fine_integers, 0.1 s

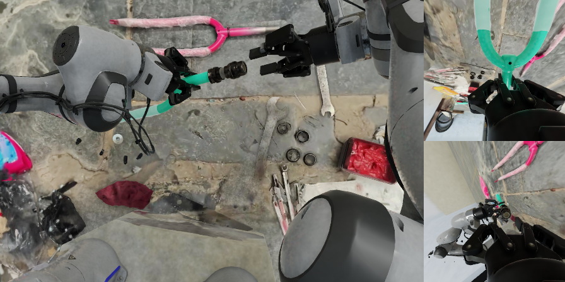R 546 -152 304, -23 88 -42, -27 -47 -84, 56. L 503 1 211, 12 -48 -87, 97 26 -1, 26. Camera 325 -149 993, 5 10 -99, 17 -98 -9
54575,-15170,30396,-20259,1416,4106,5592,50253,119,21100,16419,21547,-4443,2647

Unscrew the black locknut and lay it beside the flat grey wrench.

54543,-14588,30348,-20290,1432,4071,5590,50728,184,21982,16542,21441,-4320,0
